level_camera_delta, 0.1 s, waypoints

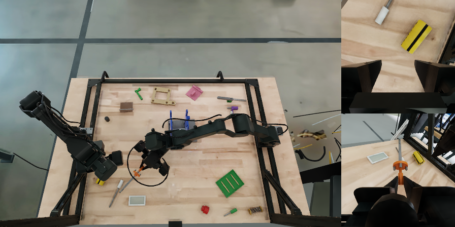R -121 958 167, -65 58 -50, -73 -27 63, 11. L -283 927 165, 4 100 -3, -98 3 -21, 55. Camera 1027, 1 91 42, 100 -1 0

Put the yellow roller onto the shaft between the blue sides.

R500499500500500501489 L492510493509517499499
